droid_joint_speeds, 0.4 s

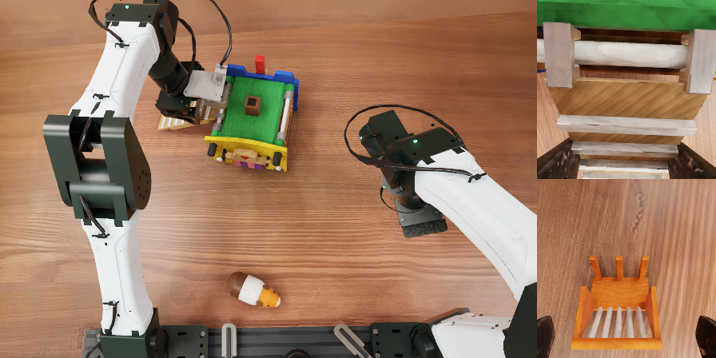R joints 19 90 57 -64 26 104, 241 -244 88, 5 -43 -90, -99 -11 0, 87. L joints -4 137 121 -77 15 98, 453 177 80, -4 -23 -97, -98 19 0, 56. Camera 50 10 786, 33 3 -94, -1 -100 -4

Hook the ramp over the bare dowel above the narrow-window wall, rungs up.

[0.00, 0.00, 0.00, 0.00, 0.00, 0.00, 0.04, 0.00, -0.01, -0.01, 0.01, 0.00, 0.02, 0.21]
